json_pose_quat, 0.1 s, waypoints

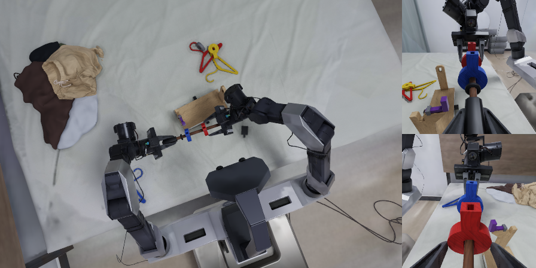R 332 -10 271, 1 81 -58, 100 -1 1, 51. L 336 143 258, -4 -88 -47, -100 4 1, 20. Camera 173 82 1302, 14 -5 -99, -34 -94 0
{"right": {"position": [0.332, -0.010, 0.271], "rotation": [0.319, -0.629, -0.629, -0.328], "gripper": 0.051}, "left": {"position": [0.336, 0.143, 0.258], "rotation": [0.375, 0.597, -0.614, 0.354], "gripper": 0.020}}

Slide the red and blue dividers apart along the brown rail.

{"right": {"position": [0.333, -0.014, 0.264], "rotation": [0.310, -0.641, -0.626, -0.317], "gripper": 0.041}, "left": {"position": [0.336, 0.143, 0.259], "rotation": [0.375, 0.595, -0.613, 0.359], "gripper": 0.000}}
